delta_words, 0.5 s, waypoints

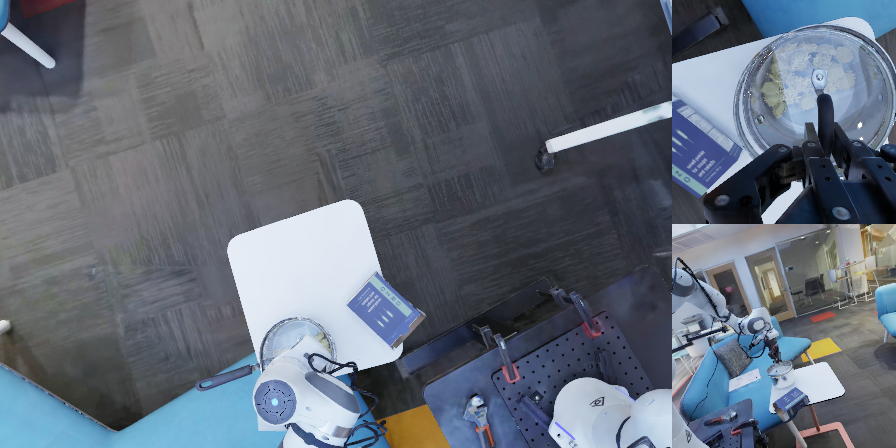R -82 1222 -223, 4 100 1, -100 4 1, 13. Camera 1391, 0 100 6, 100 0 0

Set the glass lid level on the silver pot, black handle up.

R left 5 down 7 near 1 tipnear 1 cw 1 tipleft 2 close 13
